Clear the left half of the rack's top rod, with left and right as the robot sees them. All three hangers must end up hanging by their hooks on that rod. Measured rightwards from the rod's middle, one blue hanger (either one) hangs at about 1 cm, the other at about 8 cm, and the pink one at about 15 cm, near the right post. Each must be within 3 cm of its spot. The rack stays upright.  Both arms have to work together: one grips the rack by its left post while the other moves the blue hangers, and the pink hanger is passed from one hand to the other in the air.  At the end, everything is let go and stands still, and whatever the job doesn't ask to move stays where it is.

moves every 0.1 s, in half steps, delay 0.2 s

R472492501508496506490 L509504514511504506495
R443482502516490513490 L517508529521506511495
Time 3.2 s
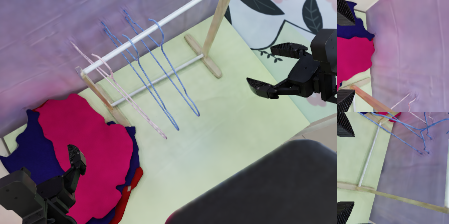C575 R555659324438560550562500578106e626616215 L426658265463559572589500546105e476644152

R425484497516488517481e519488515 L535530527522512509490
R420484497515488519484e530488529 L540530532524512510492e503452437
R418486494515486519479 L538532531524512510488
R419484496518486518485 L537530533527512509492
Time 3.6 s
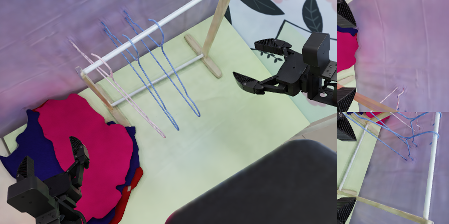C575 R539653325427543552556495583086e628617219 L429658273462536585591500541095e477636140

R415480499519488521479e512522547 L531530532527510509489
R417480500519488521485e512524556 L532528534528512508492
R417484495515486519479 L529524540523516507489
R417480500517488520485 L526522541518520509492
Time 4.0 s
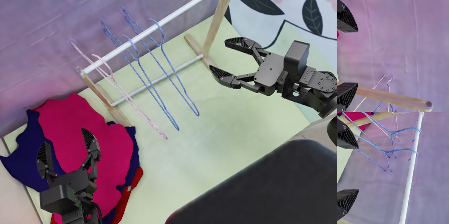C575 R525649326418527551550490586065e629621225 L435661279467516593594500534085e477636139

R419478501517490520480 L525518542513526509488
R423480501515490519486 L527520543507530508491
R443484502511492514487e481534542 L524516544505532507488
R461492502508494511493e490522533 L524514546505532507491
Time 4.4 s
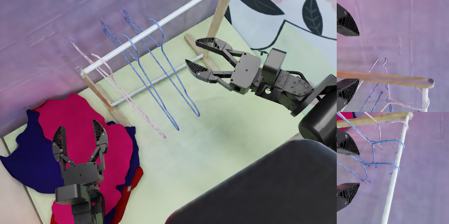C575 R509644326412509547545486588043e625629233 L441665288484505599599503516073e473640146

R480498499504496505500 L523516543505530507489
R494502499 L524514541506530505492
L516512531504522505493
L507506522503514504495
